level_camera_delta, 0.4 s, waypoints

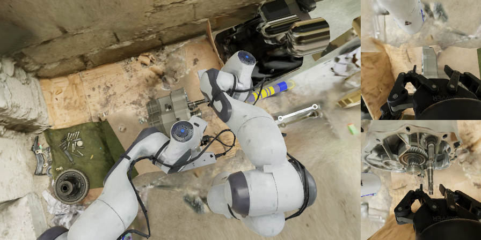R 132 1176 247, -28 93 -23, -22 17 96, 57. L 63 1119 28, 17 98 -11, -96 14 -26, 88. Camera 1318, 0 99 13, 100 0 0

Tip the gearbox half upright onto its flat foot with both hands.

R494523497503498500501 L505524498500500500500
